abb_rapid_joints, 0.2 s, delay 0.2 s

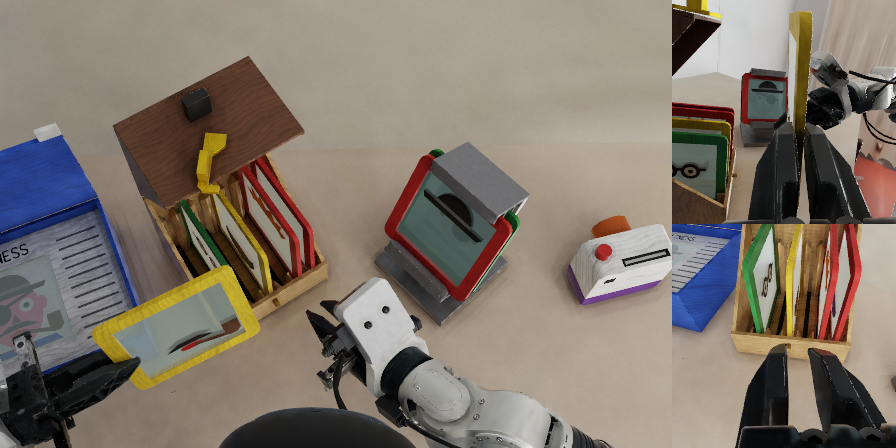R joints -36 -40 33 -39 68 46 -28, 278 25 119, 60 68 -43, 74 -68 -3, 13. L joints 20 46 40 -24 -65 22 -69, 193 180 202, 51 -85 13, -86 -50 15, 5. Camera -3 -3 859, 45 3 -89, 7 -100 1
T_ROB_R: MoveAbsJ [-35.8,-40.3,32.5,-38.6,68.2,46.2,-28.3], vmax, fine, tool0;
T_ROB_R: g_MoveTo 13.4;
T_ROB_L: MoveAbsJ [19.6,45.9,40.4,-23.5,-65.2,22.3,-69.4], vmax, fine, tool0;
T_ROB_L: g_MoveTo 4.9;

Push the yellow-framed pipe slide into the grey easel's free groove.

T_ROB_R: MoveAbsJ [-28.0,-62.1,16.6,-34.6,71.2,34.9,18.8], vmax, fine, tool0;
T_ROB_R: g_MoveTo 23.7;
T_ROB_L: MoveAbsJ [9.9,53.0,27.2,-24.2,-59.4,23.9,-70.5], vmax, fine, tool0;
T_ROB_L: g_MoveTo 0.0;
